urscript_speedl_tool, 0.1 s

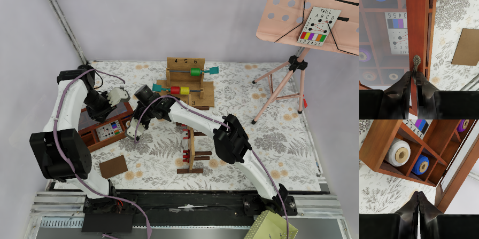R -190 795 482, -69 71 11, -68 -70 23, 0. L -300 740 426, 21 97 11, 46 1 -89, 9. Camera 896, 1 87 50, 100 -1 0

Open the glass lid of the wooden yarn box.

speedl(in_tool([0.026, -0.004, 0.010, 0.05, 0.05, -0.02]), a=5) # right
rq_move(255) # right
speedl(in_tool([0.000, 0.000, 0.000, 0.02, 0.01, -0.02]), a=5) # left
rq_move(255) # left
